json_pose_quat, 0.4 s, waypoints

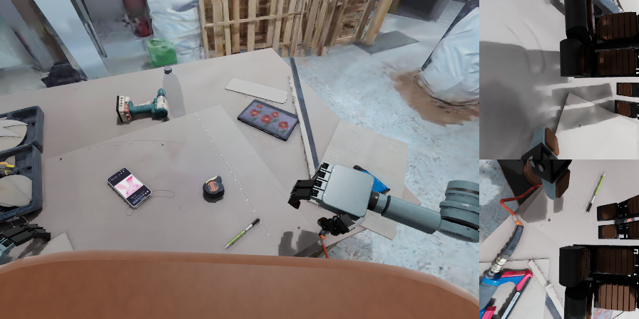R 325 -198 143, 2 -2 -100, -77 -64 0, 58, tips -74 -68 112, -85 -135 118, -63 -149 116, -14 -81 61, 5 -92 52. L 203 570 17, -5 14 -99, 100 1 -5, 98, tips -73 60 115, -96 170 113, -73 184 109, -12 82 61, 8 92 53. Base. Camera 60 -2 687, 61 -1 -79, 3 -100 3
{"right": {"position": [0.325, -0.198, 0.143], "rotation": [0.006, 0.906, -0.423, 0.014], "gripper": 0.058, "thumb": [-0.074, -0.068, 0.112], "index": [-0.085, -0.135, 0.118], "middle": [-0.063, -0.149, 0.116], "ring": [-0.014, -0.081, 0.061], "little": [0.005, -0.092, 0.052]}, "left": {"position": [0.203, 0.570, 0.017], "rotation": [0.070, -0.703, -0.707, -0.032], "gripper": 0.098, "thumb": [-0.073, 0.060, 0.115], "index": [-0.096, 0.170, 0.113], "middle": [-0.073, 0.184, 0.109], "ring": [-0.012, 0.082, 0.061], "little": [0.008, 0.092, 0.053]}, "base": [0.000, 0.000, 0.000]}

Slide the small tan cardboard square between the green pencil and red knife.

{"right": {"gripper": 0.060, "index": [-0.085, -0.134, 0.118], "ring": [-0.014, -0.082, 0.062], "little": [0.005, -0.092, 0.053]}, "left": {"position": [0.208, 0.551, 0.017], "rotation": [0.068, -0.715, -0.696, -0.029], "gripper": 0.100, "thumb": [-0.075, 0.061, 0.116], "middle": [-0.073, 0.183, 0.109], "little": [0.008, 0.091, 0.053]}}
